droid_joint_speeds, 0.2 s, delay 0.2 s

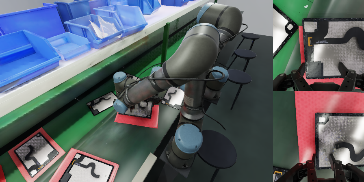R joints -21 -106 -120 -41 86 -48, 321 106 31, 7 4 -100, 89 44 8, 39. L joints -79 -102 -128 -43 91 74, 442 254 16, -5 -2 -100, -90 -44 6, 88. Camera 18 680 790, 43 -58 -69, -80 -60 0

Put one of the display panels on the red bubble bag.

[0.04, 0.00, 0.01, -0.01, 0.00, 0.04, 0.56, 0.04, 0.04, -0.04, 0.00, 0.00, 0.04, 0.00]
